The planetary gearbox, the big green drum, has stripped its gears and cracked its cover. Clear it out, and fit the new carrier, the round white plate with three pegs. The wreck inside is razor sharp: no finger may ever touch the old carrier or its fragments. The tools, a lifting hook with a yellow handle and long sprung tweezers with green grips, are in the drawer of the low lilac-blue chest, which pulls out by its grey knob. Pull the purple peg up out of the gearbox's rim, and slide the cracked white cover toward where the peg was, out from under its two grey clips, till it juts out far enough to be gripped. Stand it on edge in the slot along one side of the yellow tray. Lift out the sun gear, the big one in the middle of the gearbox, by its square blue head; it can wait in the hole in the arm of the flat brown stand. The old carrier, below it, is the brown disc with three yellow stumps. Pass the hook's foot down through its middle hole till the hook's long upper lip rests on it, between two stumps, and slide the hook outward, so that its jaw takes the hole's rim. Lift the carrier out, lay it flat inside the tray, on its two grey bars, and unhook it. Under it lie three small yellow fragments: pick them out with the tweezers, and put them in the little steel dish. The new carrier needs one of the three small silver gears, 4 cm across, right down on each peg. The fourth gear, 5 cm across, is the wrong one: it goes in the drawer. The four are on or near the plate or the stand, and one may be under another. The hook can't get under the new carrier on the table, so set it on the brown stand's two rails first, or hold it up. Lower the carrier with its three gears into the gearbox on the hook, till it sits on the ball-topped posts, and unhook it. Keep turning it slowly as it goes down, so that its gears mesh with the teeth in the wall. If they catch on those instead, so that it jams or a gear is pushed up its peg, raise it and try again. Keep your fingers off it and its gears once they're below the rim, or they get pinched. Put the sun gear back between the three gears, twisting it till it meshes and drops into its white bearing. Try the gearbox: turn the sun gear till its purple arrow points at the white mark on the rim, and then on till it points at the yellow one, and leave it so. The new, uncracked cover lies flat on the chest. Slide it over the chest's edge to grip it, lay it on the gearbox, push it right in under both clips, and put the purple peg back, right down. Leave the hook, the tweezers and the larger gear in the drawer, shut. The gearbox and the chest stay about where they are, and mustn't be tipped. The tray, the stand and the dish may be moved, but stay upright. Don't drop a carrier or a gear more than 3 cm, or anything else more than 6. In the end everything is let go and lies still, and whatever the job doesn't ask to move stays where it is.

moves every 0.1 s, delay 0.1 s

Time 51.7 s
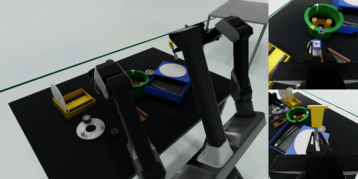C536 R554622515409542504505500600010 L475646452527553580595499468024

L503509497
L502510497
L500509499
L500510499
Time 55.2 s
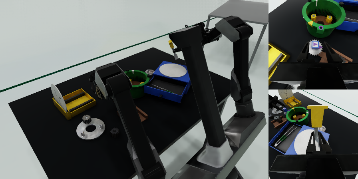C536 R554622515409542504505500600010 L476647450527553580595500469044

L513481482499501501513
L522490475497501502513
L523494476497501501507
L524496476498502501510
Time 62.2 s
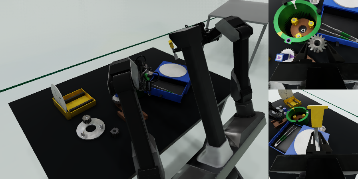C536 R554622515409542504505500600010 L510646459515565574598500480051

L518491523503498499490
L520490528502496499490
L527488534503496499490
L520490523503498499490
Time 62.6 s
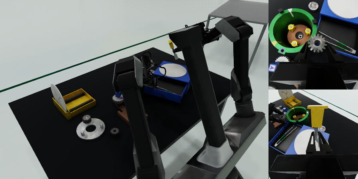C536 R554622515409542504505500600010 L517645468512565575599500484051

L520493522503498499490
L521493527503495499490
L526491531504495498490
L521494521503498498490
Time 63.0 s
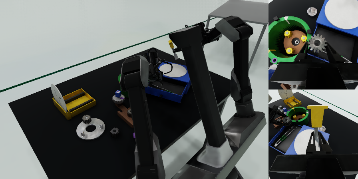C536 R554622515409542504505500600010 L524645477508565576599500489051

L516496518503498499490
L512496517503496499490
L514494517503497499490
L514494514503498499490
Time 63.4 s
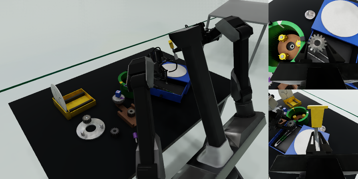C536 R554622515409542504505500600010 L529647482505565576600501492051

L510493511503498499490
L505494507503499499490
L503495505503499498490
L501496505503499498490
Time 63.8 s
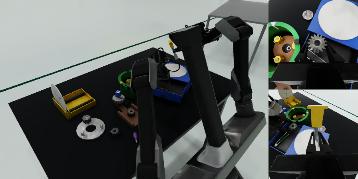C536 R554622515409542504505500600010 L532649484504565576600501493051

L500497505503498499490
L500498505503498499490
L501496504503499499490
L500493503503499499490
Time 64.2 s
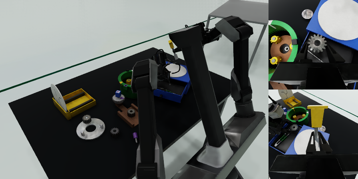C536 R554622515409542504505500600010 L533652485504565576600501493051

L499490503503499499490
L498489504503499498490
L498489504503499498490
L498489504503499499490
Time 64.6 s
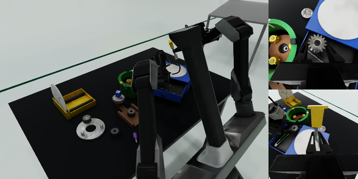C536 R554622515409542504505500600010 L533652485504565576600501494051

L499489503503499499490
L499491502
L500494501
L501498500
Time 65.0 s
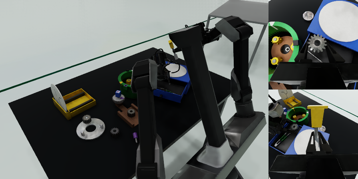C536 R554622515409542504505500600010 L532649486504563578600501495051

hold
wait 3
L503509500500500499490
L504517501500500498490
L504518500
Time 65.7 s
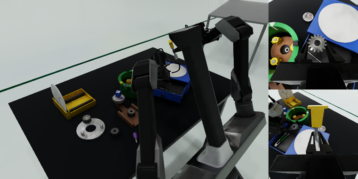C536 R554622515409542504505500600010 L533650486505561579600499495051

L501520499
L499517501
L498515501
L499514501
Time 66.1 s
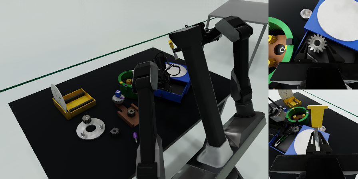C536 R554622515409542504505500600010 L534655486505562579600498495051

L499511500
L500509503
L501508505
L502508506
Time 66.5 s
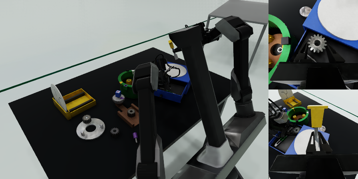C536 R554622515409542504505500600010 L534658487505562579600498495051

L501507505
L500505503
L499504501
L499503501
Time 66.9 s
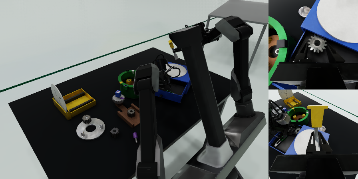C536 R554622515409542504505500600010 L535659488505562578600498495051

L499503500
L499503500
L499503500
L499502500
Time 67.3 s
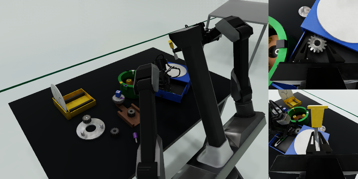C536 R554622515409542504505500600010 L535659488505562578600498495051

hold
hold
hold
L500500500500501500514
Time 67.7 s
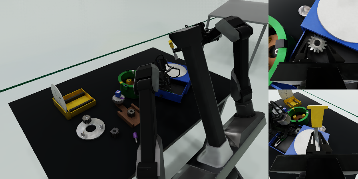C536 R554622515409542504505500600010 L535659488505562578600499495051

L500500500500500500507
L499500500500500500505
L501506498
L501507497
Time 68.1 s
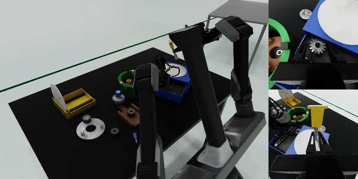C536 R554622515409542504505500600010 L534657489505560580600498495058

L501506498
L501504498
L501504499
L500502499
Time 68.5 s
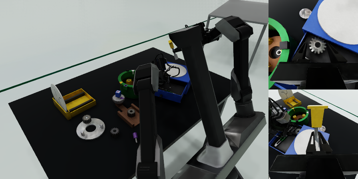C536 R554622515409542504505500600010 L534658489505561579600498495058

hold
hold
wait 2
L495497491
L491494481
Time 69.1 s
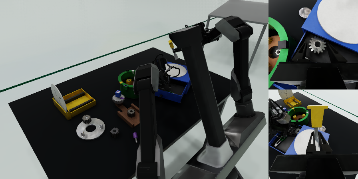C536 R554622515409542504505500600010 L535659487506562578600498494058

L489481480
L487469485
L488462488
L489461487
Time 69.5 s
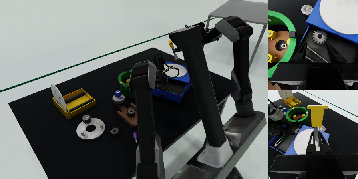C536 R554622515409542504505500600010 L531652481506562578600498494058

L486470480499500500500
L480479474497499500500
L481486477
L478490477498499500500
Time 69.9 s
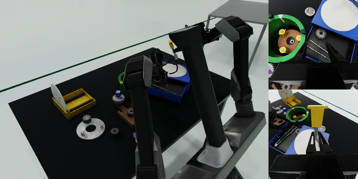C536 R554622515409542504505500600010 L526644472506565576600498493058

L475494474496499500500
L472495471496499500500
L481493481
L481496480498499500500
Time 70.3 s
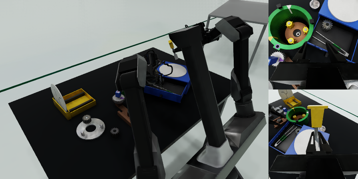C536 R554622515409542504505500600010 L517643462505569572600498494058

L479500475497499500500
L474502470496499501500
L481497481
L481498481498499500500
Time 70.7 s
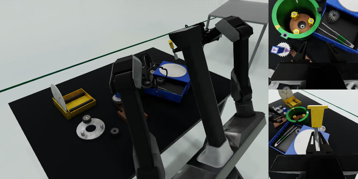C536 R554622515409542504505500600010 L510644453505572569600498495058

L479502476497499500500
L474505470496499501500
L482500481
L482502480498499500500
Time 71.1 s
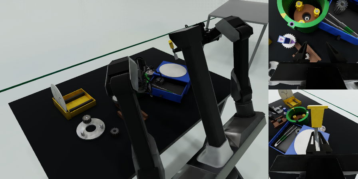C536 R554622515409542504505500600010 L503646444504576565600498496058

L480506476496499500500
L476509472495498501500
L484503482
L488505486499499500500
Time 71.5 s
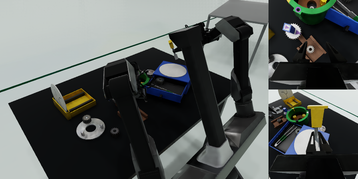C536 R554622515409542504505500600010 L497650435504579561600498497058

L489509487498500500500
L488511487
L492506492
L496507496
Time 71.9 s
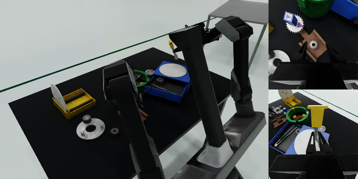C536 R554622515409542504505500600010 L493654431504581559600498497058

L498507499
L499509499
L499509500
L499509500
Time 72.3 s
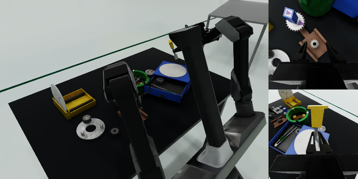C536 R554622515409542504505500600010 L493656430504580560600498497058

L499509499
L499509499
L499506499
L500503500
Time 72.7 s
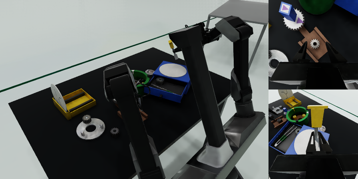C536 R554622515409542504505500600010 L493659430504580560600498497058

hold
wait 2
L499511501499500501500
L498519501498500502500
L499520499497500501500
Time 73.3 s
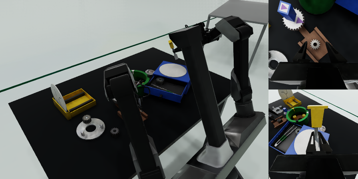C536 R554622515409542504505500600010 L493661431503580560600499497058

L499517499
L499514500
L499514499
L500510499
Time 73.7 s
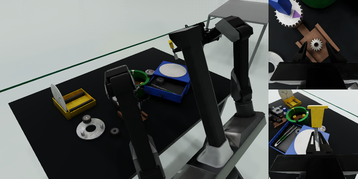C536 R554622515409542504505500600010 L492667431502581559600499497058

L499508499
L500508500
L500509499
L500509499
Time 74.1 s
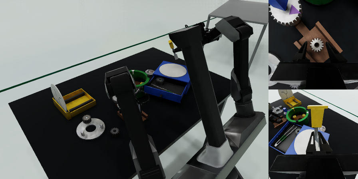C536 R554622515409542504505500600010 L492670431502581559600499497058

L499508499
L499505499499500501460
L500503499499500501460
L500501500500500500460
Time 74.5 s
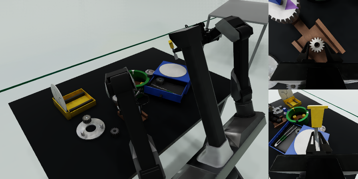C536 R554622515409542504505500600010 L492672430502581558600499497042

L499501500500500500460
L500501500500500500460
L500501500500500500460
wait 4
L500491500
L500482500
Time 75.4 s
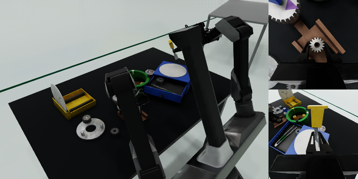C536 R554622515409542504505500600010 L492672430503581558600499497042

L498472499
L495462502503500501490
L483461498505500501490
L474466492505500500490
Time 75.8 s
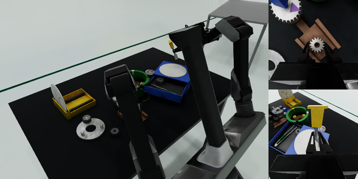C536 R554622515409542504505500600010 L492665428504584555600499495042

L473475492504498501490
L472479491503498501490
L471481487
L464481484503498502490
